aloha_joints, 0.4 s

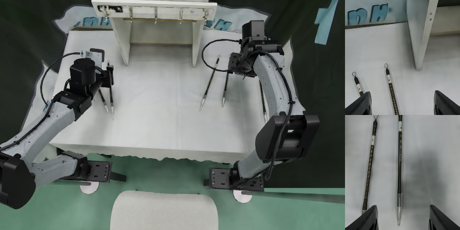R joints 5 99 88 -59 4 13, 394 -276 162, 34 -4 -94, -14 -99 -1, 50. L joints -16 70 41 -4 -13 -6, 369 234 168, 84 -1 -54, -3 -100 -4, 61. Camera -46 -47 871, 32 1 -95, 6 -100 1
[-0.276, 1.225, 0.717, -0.072, -0.224, -0.103, 0.62, 0.089, 1.732, 1.536, -1.034, 0.068, 0.221, 0.51]

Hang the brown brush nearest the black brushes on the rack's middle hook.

[-0.393, 1.562, 0.579, 0.724, -0.395, -0.095, 0.47, 0.143, 1.951, 1.660, -0.939, 0.102, 0.348, 0.30]
